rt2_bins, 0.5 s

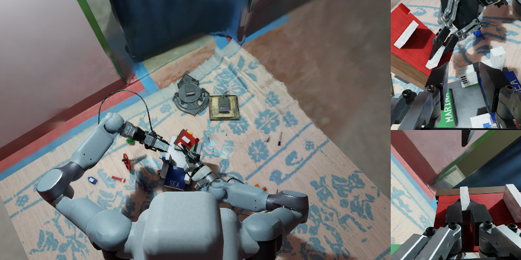R 426 51 296, 79 62 -3, 37 -43 82, 9. L 400 117 335, -24 -80 -55, -88 41 -22, 34. Camera 48 -24 1555, 35 0 -94, 0 -100 0

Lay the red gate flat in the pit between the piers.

0 137 127 112 170 168 85 255 149 102 122 175 93 77 167
